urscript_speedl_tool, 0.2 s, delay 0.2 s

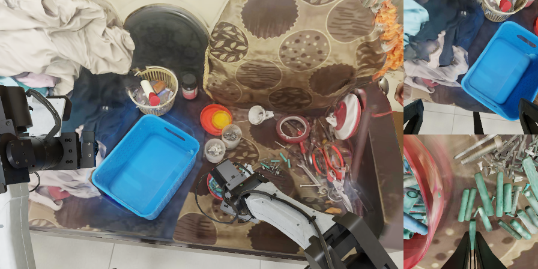R 97 844 188, 4 99 10, 93 0 -37, 7. L -278 542 245, -1 88 48, 100 0 3, 98. Camera 858, -1 89 45, 100 2 0

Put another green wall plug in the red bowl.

speedl(in_tool([0.005, 0.005, -0.081, 0.01, -0.11, 0.02]), a=5) # right
rq_move(255) # right
speedl(in_tool([0.000, 0.000, 0.000, 0.00, 0.00, 0.00]), a=5) # left
rq_move(0) # left
